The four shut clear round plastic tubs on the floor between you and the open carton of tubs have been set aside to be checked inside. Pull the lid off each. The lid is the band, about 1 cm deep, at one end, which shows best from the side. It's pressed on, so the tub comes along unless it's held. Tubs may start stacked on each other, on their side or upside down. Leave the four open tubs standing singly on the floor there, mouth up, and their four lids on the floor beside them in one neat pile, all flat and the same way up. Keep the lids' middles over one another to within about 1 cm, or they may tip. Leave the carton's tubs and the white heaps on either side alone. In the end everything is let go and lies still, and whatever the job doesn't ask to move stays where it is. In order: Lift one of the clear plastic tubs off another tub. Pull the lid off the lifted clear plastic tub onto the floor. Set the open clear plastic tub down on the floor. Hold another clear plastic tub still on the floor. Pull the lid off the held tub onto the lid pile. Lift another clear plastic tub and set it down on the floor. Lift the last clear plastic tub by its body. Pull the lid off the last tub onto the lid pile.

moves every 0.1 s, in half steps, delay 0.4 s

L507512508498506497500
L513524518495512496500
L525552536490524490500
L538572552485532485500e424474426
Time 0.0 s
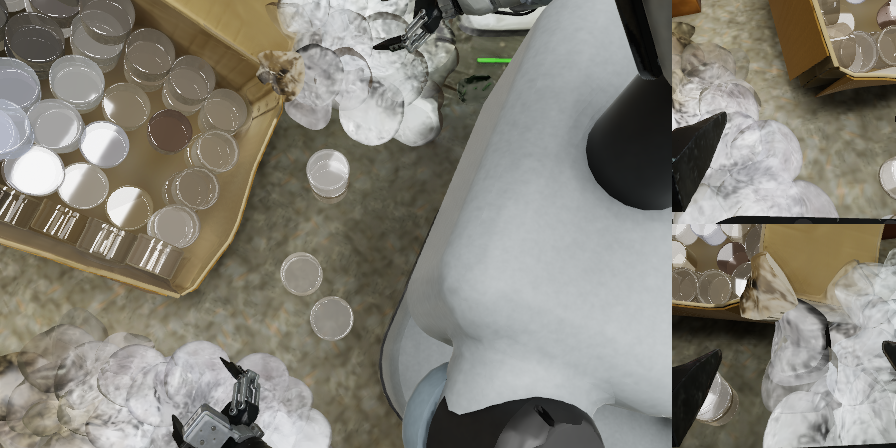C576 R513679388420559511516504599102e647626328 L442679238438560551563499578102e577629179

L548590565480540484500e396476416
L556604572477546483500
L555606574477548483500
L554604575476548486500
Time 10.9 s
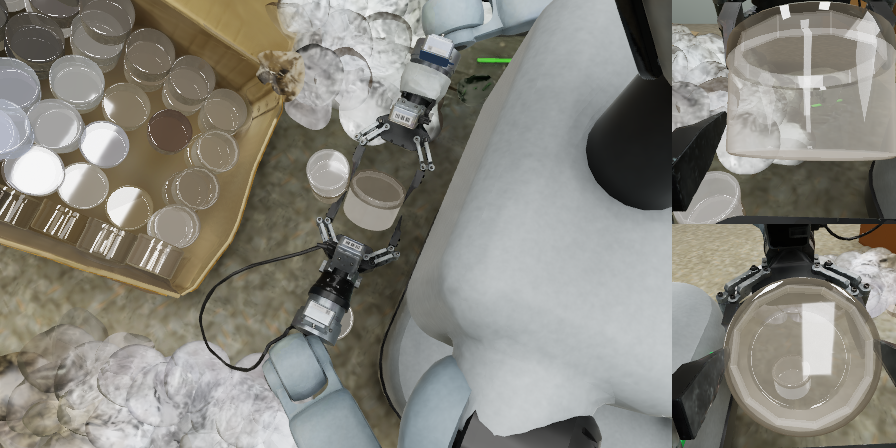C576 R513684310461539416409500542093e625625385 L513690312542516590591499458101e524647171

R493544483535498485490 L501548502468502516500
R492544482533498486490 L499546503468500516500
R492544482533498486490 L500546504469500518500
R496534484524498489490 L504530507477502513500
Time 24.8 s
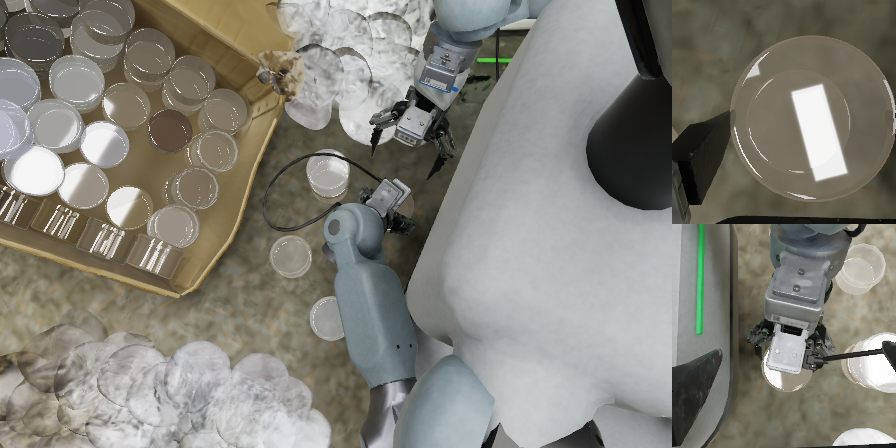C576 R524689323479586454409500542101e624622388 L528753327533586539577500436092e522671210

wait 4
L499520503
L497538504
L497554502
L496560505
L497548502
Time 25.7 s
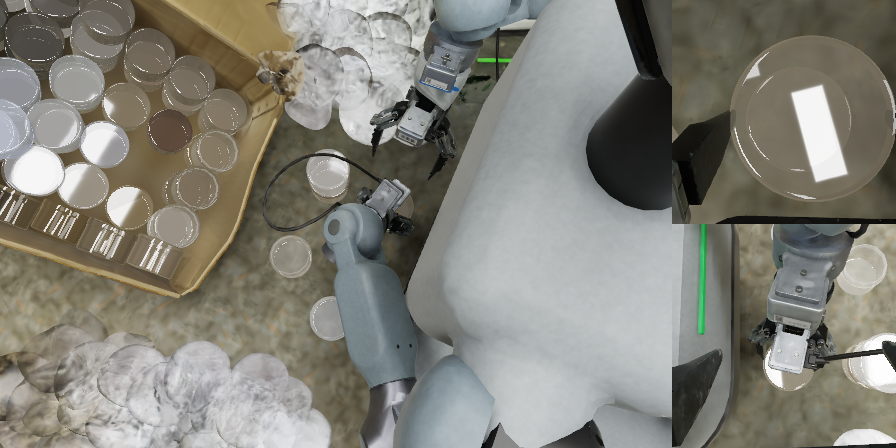C576 R524689322479586454409500541101e625623388 L528755327532586539577500436092e522671211

L496534497
L497516499498498501514e485500502
L497504499498498501510e486500499
L499500498500502500507
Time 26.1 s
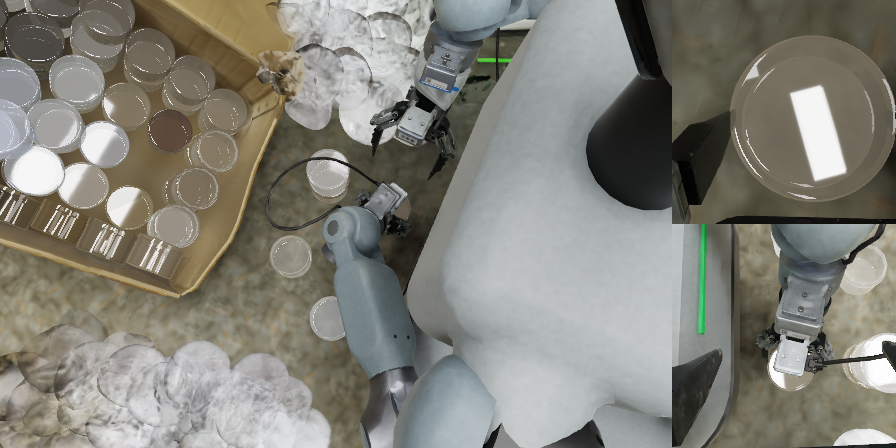C576 R524689322479586454409500541101e625623388 L528765328532586538576500435092e522672214

hold
hold
hold
hold
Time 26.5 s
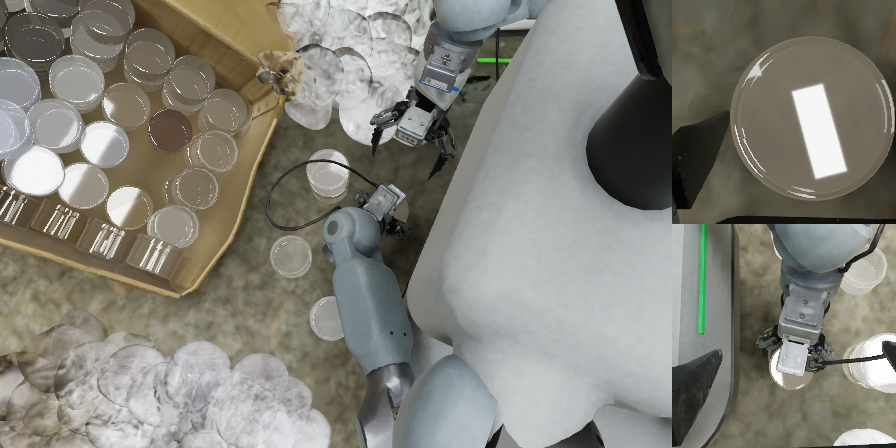C576 R524689322479586454409500541101e625623388 L527767328532587538577500436101e521672215

L500492496
L497484495
L489466492
L483454491503498501500
L452440483506488499500
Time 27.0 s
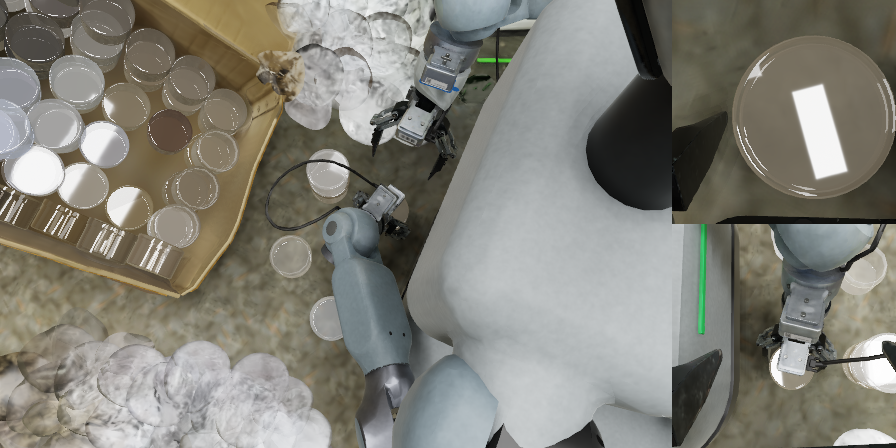C576 R524689322479586454409500541101e625623388 L527767328532587538577500436101e520672214

L426430479510480494500
L398430477512474493500
L388430480515472494500
L386434502517476493500
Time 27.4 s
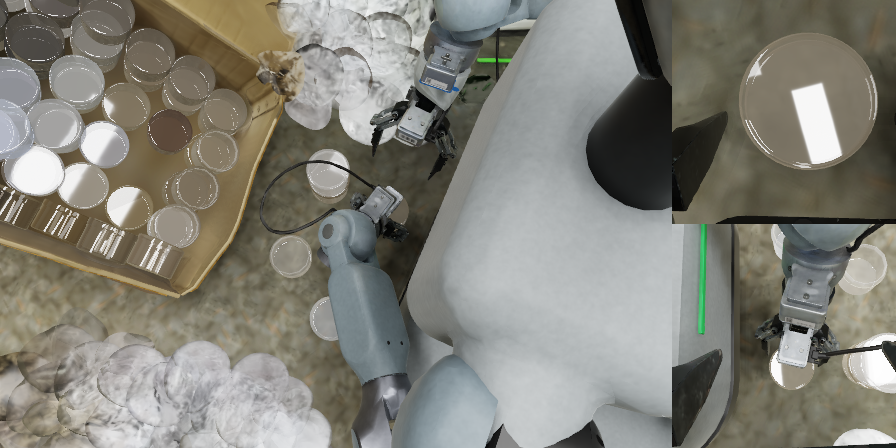C576 R524689322479586454409500541101e625623388 L524759325532586540578499438101e519670209

L388438521518480492500
L405450547518488495500
L419466557514494497500
L450478551510498497500
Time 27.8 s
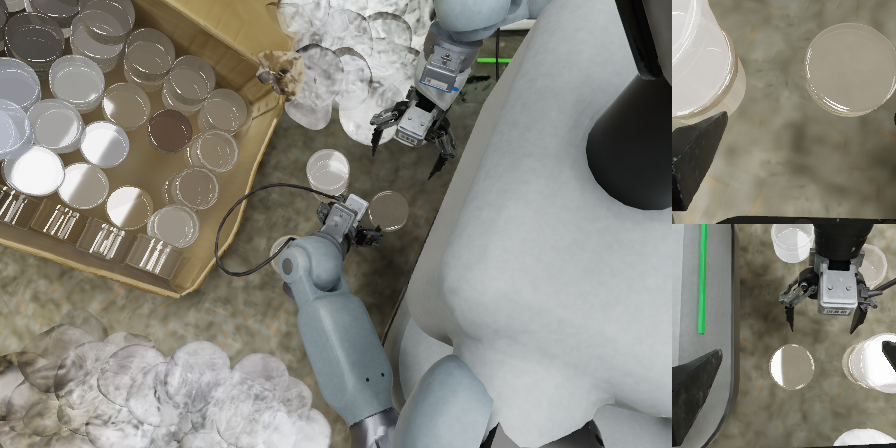C576 R524689322479586454409500541101e625623388 L506747321530580552587499451101e518667201

L463488532505498497500
L484496516
L492498507
hold
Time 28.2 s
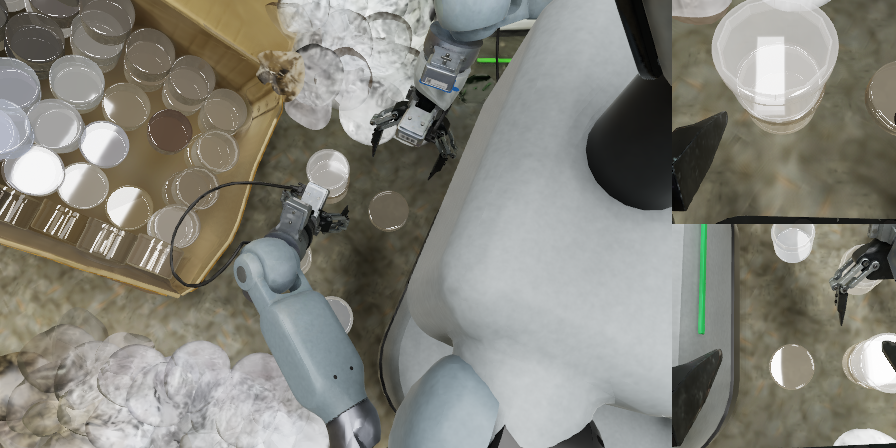C576 R524689322479586454409500541101e625623388 L489737330529572562590500457101e513668205

hold
hold
hold
L502510512
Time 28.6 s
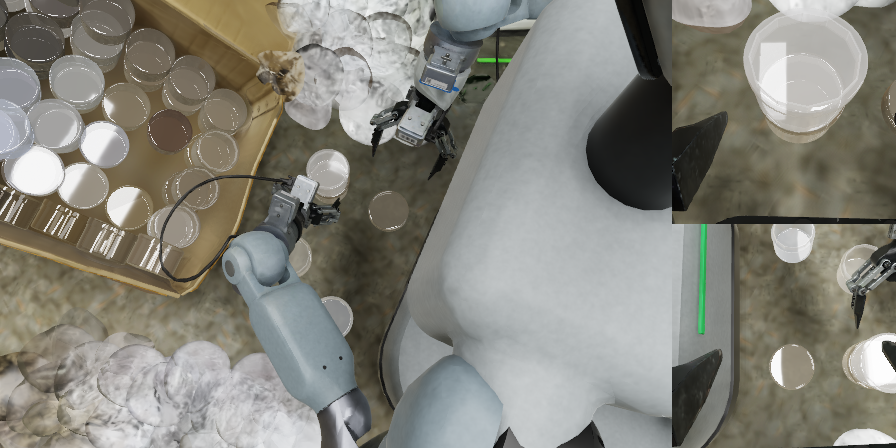C576 R524689322479586454409500541101e625623388 L486736333530571564591500458101e511669209

L507522521
L517544539
L524560551
L525554545
Re498514492 L519544533
Re500516491 L509530520e482500513
L509522516e477498504
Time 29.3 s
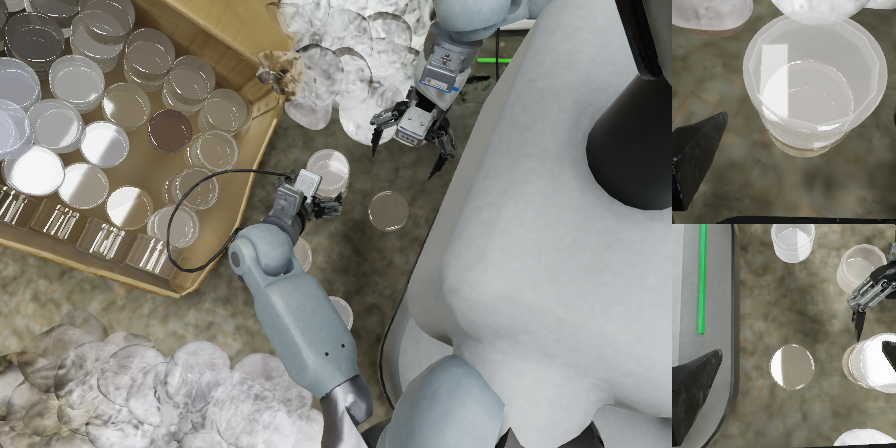C576 R524689322479586454409500541101e625623387 L489743341530571564591500458101e512671214

L502514503499500503478
L502508499500500500478
L501502497500500500484
L499502498500500500488
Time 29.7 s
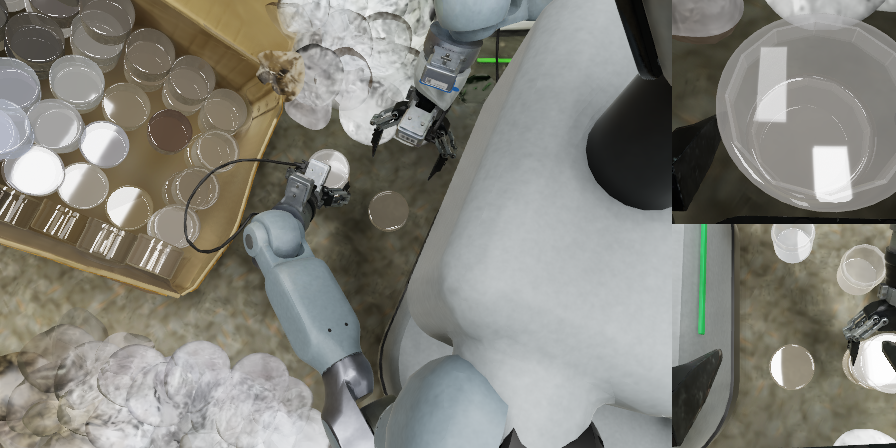C576 R524689322479586454409500541101e625624386 L492749346530571564591500458101e511672220

L499502498500500500488
L499502498500500500488
hold
hold
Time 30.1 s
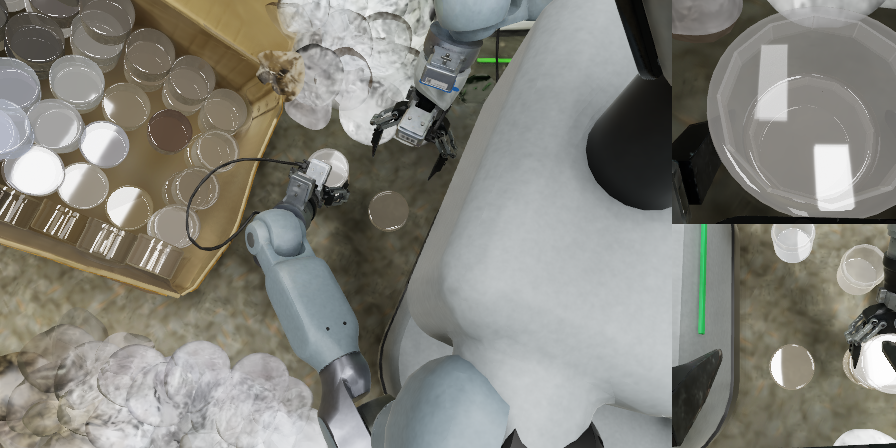C576 R524689322479586454409500541101e625624386 L492750347530570564591500458092e510672220

L499494498
L499486498
R496514493 L501472490
R493530488 L505460484501500502490
R491560475e486550478 L508474449499496503490e503486436
R486586467e482566464 L513488421e515478416
R486598455498500497500 L523508391498496501490
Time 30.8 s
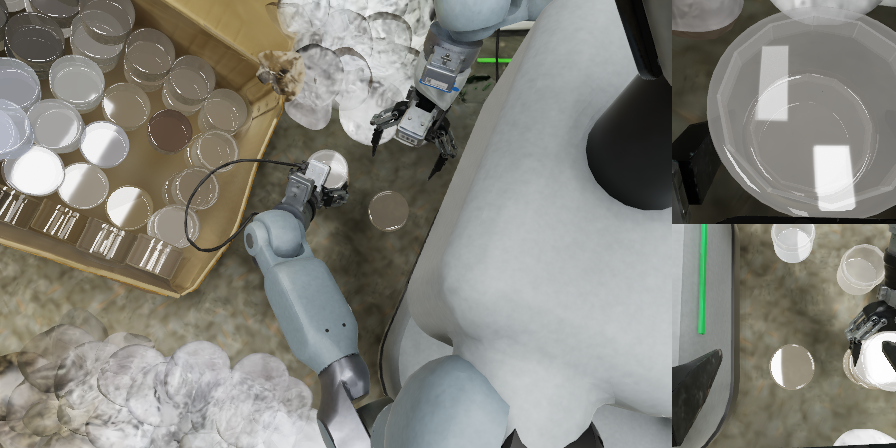C576 R524690322479586454409499541101e625626385 L492748345530571564591500458092e510671216

R487602457 L528508381498494501490
R487604457 L544522382
R487606457e485566433 L556532391
R485606458e484564426 L573546409503506496490
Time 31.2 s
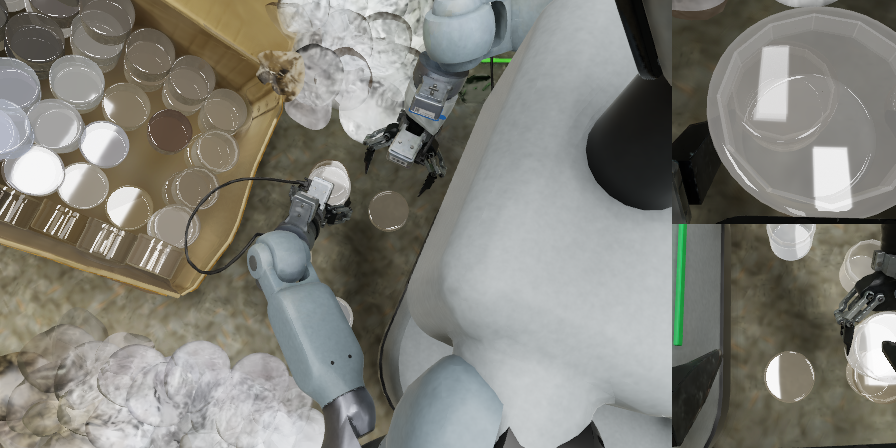C576 R521705316478587455409499541101e622636379 L494747330527572564592500461092e513667203

R487606457 L576556423504508495490
R488604463 L554558449503506498490
R489602465 L536560466
R494576473e481532453 L515542489
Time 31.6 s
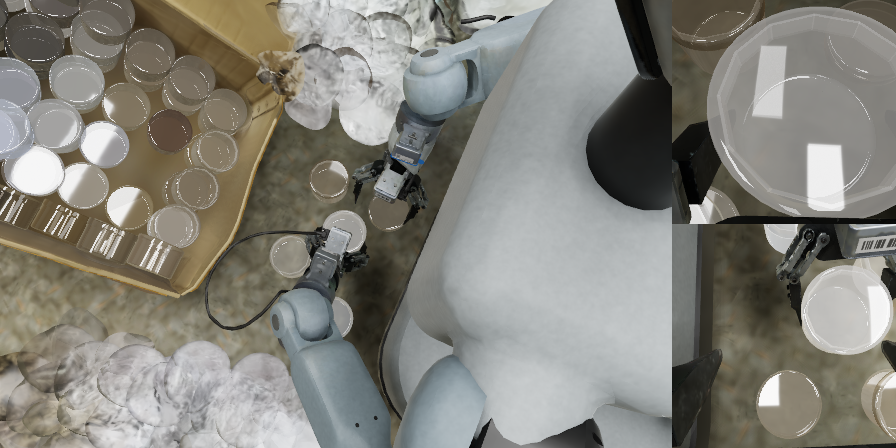C576 R517726308479586454409499541101e618648369 L504753307527572564592501460092e521660187

R497554483e489522460 L506528499
R500526491 L500510504
R502510499 L498502505
L498500505
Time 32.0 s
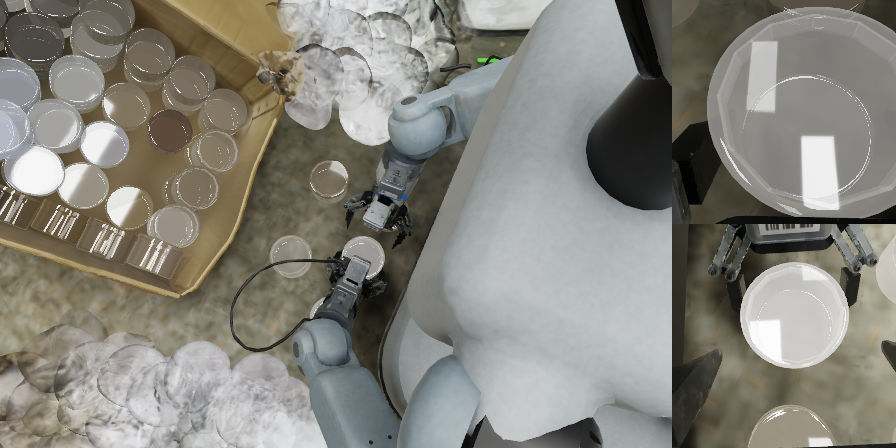C576 R514744301479586454409499541101e614656360 L512765299529571564591500458092e524658184

L498500505
L498500505
L498500505
L498500505
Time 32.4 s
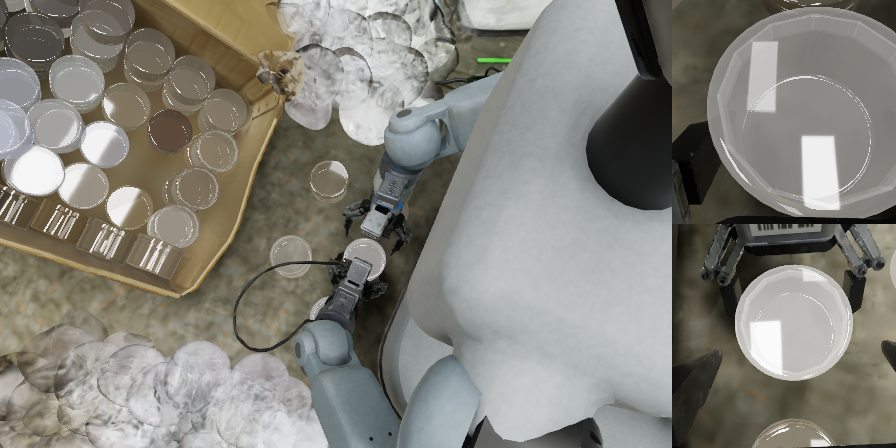C576 R514747300479586454409500541101e612658356 L512766299530571564591500458092e524659185

L498500505
L498500505
L498500505
L498500505
L498500505
L498500505
R498514488 L498500505
R495526475 L498500505
R493536467 L498500505
R492542470 L498500505
R494536478 L498500505
R497526483e493512474 L498500505
R498512492500500500481e496506481 L498500505
R498504497500500500481 L498500505
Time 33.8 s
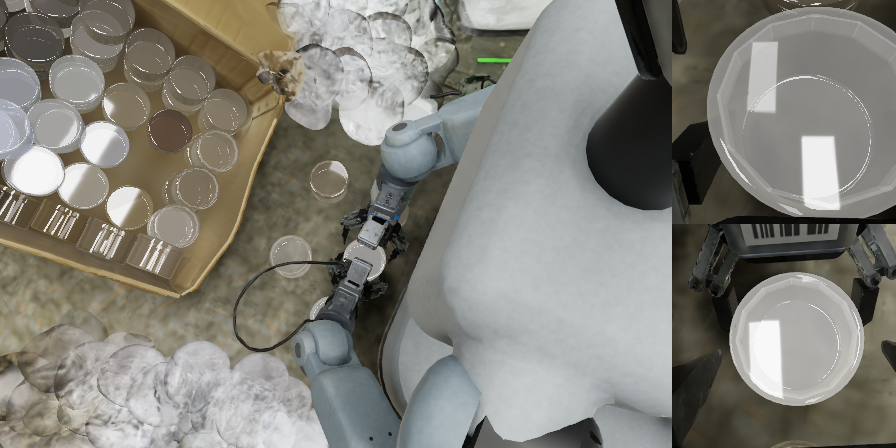C576 R512754295479587454409500542101e610661352 L512766299530571564591500458092e524659185

R503502501500500500487 L498500505
R501502502500500500491 L498500505
R501502502500500500491 L498500505
R501502502500500500491 L498500505
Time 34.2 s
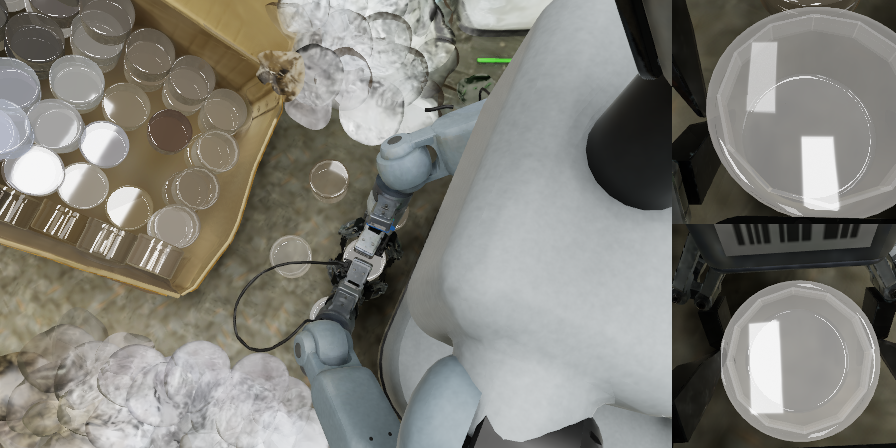C576 R511757292479586454409500541093e609662349 L512766299530571564591500458092e524659185

L500500504
L500500504
R500492500 L498500505
R500482500 L498500505
R500472500 L500500504
R499466498
R504470507
R510474517e518490499
R511470524e523486501
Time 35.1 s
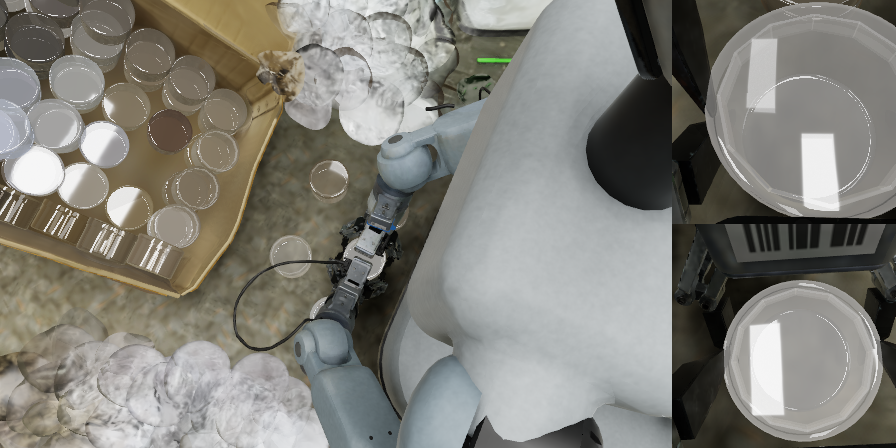C576 R511755293479587455409500541093e610662349 L512765300529571564591500458092e524659185

R512462525
R517472539 L500500500500500500514
R526486550 L500500500500500500510
R538504575 L500500500500500500508
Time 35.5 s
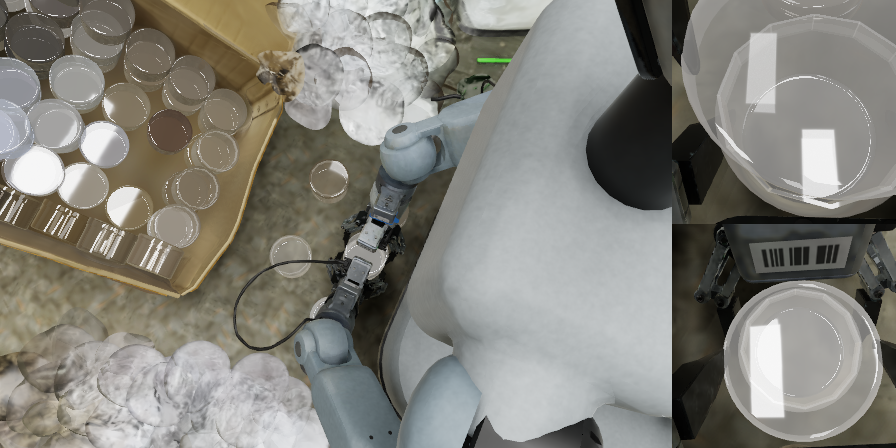C576 R513750296480587455409500541093e613660351 L512765300529571564591500458092e524659185

R546512594
R545518596
R542518584
R531512559
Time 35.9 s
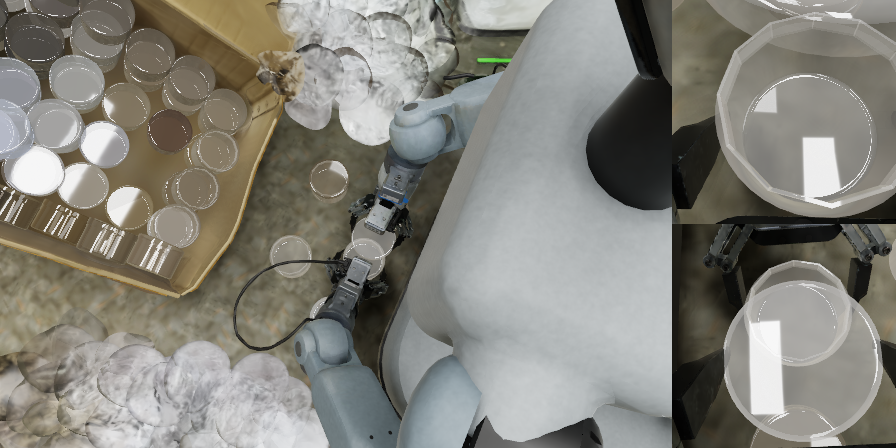C576 R518746305479586453409500541093e618655356 L512766300529571564591501458101e524659185

R521508541
R509502516
R505500504
hold
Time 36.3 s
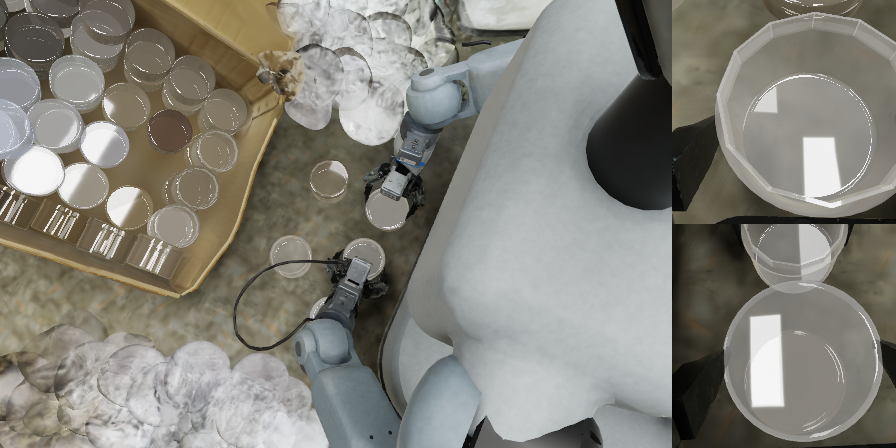C576 R525749321479586454409500541093e622648362 L512766300529571564591501458101e524659185

hold
hold
hold
R500518496 L498492497
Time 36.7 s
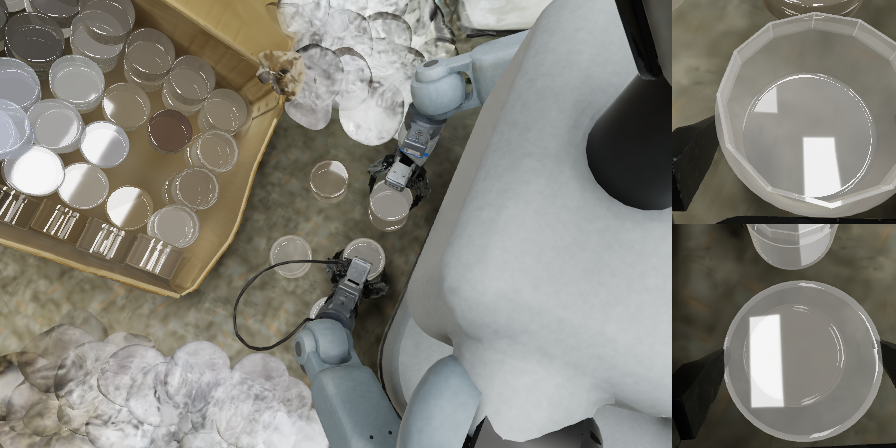C576 R526750325479587455409500541093e623647364 L512766300529571564591501458101e524659185

R499536494 L496484493
R500556491 L492460486
R500564491 L488442479
R502550495 L480434493500498500500
R503534496 L475434509502496499500
R499516498500500500514 L460440552503488501500
